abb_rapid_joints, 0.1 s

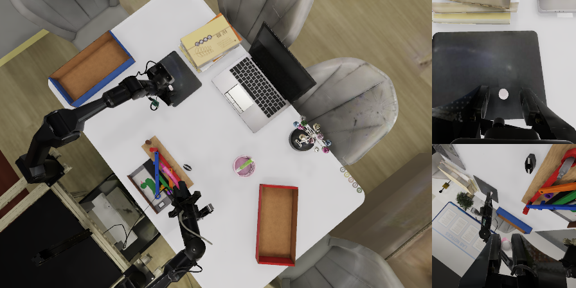R joints -3 100 -67 75 58 32, 391 -117 178, 32 83 -45, -82 0 -57, 12. L joints -8 145 -125 2 47 -5, 594 230 35, 50 -5 -86, -11 -99 -1, 40. Camera 533 -142 1063, 6 7 -100, 77 -64 0
T_ROB_R: MoveAbsJ [-2.7,100.2,-67.2,74.7,57.8,31.6], vmax, fine, tool0;
T_ROB_R: g_MoveTo 12.4;
T_ROB_L: MoveAbsJ [-7.6,145.2,-124.9,1.6,47.2,-4.7], vmax, fine, tool0;
T_ROB_L: g_MoveTo 40.0;

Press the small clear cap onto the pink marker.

T_ROB_R: MoveAbsJ [-2.7,100.1,-67.0,75.2,58.2,31.5], vmax, fine, tool0;
T_ROB_R: g_MoveTo 0.0;
T_ROB_L: MoveAbsJ [-7.6,146.1,-126.5,1.8,46.6,-4.8], vmax, fine, tool0;
T_ROB_L: g_MoveTo 35.4;
